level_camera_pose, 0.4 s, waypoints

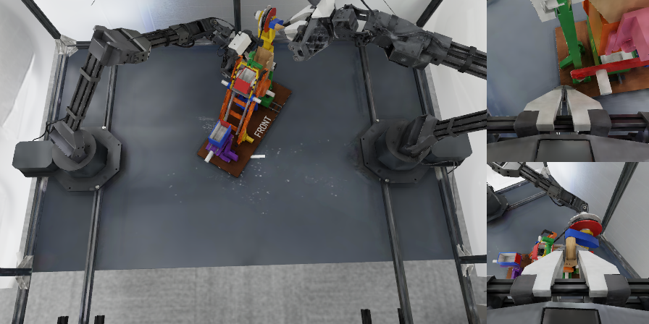R 90 633 519, -75 52 41, 49 1 87, 14. L 21 947 616, 68 65 -35, -59 20 -78, 1. Camera 968, -1 95 30, 100 1 0
R522658380425552541549501587014 L505737404568565465441520422001

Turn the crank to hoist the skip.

R526656385426550544552501586000 L504740404566566465440518422000
